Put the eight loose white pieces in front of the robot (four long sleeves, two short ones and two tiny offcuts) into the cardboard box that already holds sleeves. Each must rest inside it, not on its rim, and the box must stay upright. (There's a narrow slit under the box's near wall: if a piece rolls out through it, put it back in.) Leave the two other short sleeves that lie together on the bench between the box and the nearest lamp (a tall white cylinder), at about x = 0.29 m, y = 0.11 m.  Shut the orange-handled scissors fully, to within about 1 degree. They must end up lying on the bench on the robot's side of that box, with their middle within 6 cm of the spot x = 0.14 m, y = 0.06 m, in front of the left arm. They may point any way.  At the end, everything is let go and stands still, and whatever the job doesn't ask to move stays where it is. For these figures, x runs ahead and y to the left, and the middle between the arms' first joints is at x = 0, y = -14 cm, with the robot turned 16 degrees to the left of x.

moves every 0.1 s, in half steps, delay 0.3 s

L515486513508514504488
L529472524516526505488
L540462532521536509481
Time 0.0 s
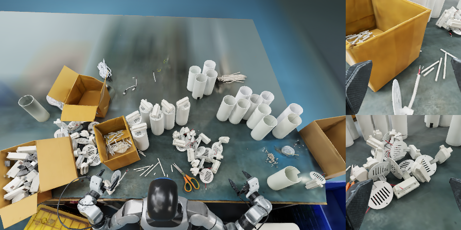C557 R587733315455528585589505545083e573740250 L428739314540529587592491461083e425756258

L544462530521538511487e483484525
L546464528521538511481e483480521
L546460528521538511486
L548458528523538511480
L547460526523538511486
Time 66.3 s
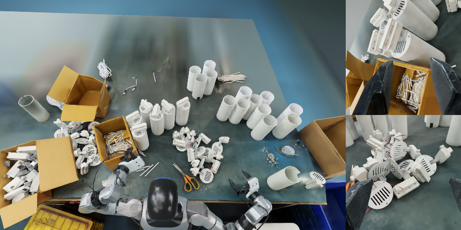C557 R587733315455528585589505545083e573740250 L458713335526542587550571451037e418711278

L540658502441504477500e500514532
L537666484437496473500e500518530
L532658468438488469500e499522528
L522648453440480471500e499524520
L515630445445476475500e497526514
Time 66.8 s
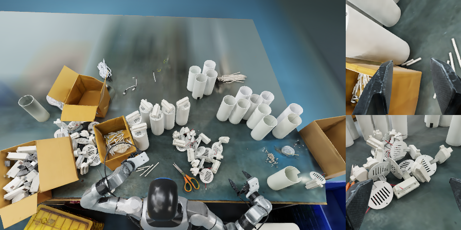C557 R587733315455528585589505545083e573740250 L464742338533569565554543427037e418713283

L513594449459480482500e499520512
L510558463473486487500e498512506
L509524479488494493500e500504502
L509506487494498496500
L510498491
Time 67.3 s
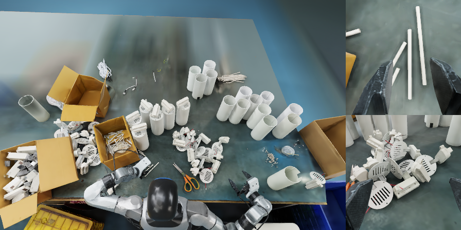C557 R587733315455528585589505545083e573740250 L467771329538584539569502427037e418718288

L510496491
L508496492
L506496492
L504496494
L504498496
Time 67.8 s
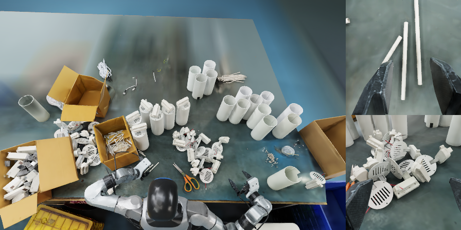C557 R587733315455528585589505545083e573740250 L467773328538585537571499429037e418719289

hold
hold
hold
hold
hold
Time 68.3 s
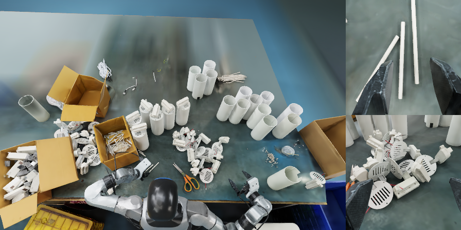C557 R587733315455528585589505545083e573740250 L468773327539585536571498429037e418719288

L500510498
L502520496
L502524496
L500522500
L498518500
L498518500
L498516500
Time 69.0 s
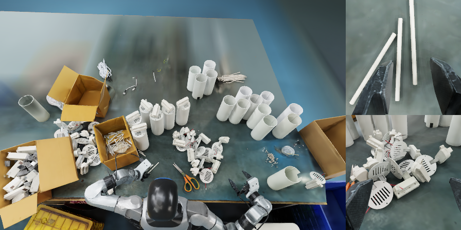C557 R587733315455528585589505545083e573740250 L468775327539585536571497429037e418720289

L500514502
L498510502500500500464
L498506500500500500464
L498506500500500500478
L498504500500500500491
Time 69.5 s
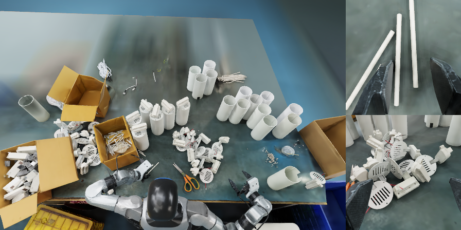C557 R587733315455528585589505545083e573740250 L468778326540585536570497429030e418721289

L496504500500500500491
L498504498500500500491
L498480498
L498456498
L488416503502512504491
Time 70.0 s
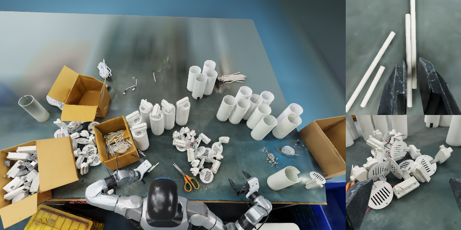C557 R587733315455528585589505545083e573740250 L468778327540584536570497429011e418721289

L482390507506524506491
L464382502508520508491
L454382496508512508491
L439386491512500507491
L433388490514492507491
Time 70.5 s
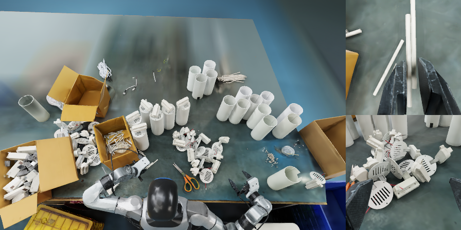C557 R587733315455528585589505545083e573740250 L465763328540584537564503423011e418715285

L422396496518478505491
L416402504522470503491
L411414521526464501491
L410422531528462501491
L412426535528462499491
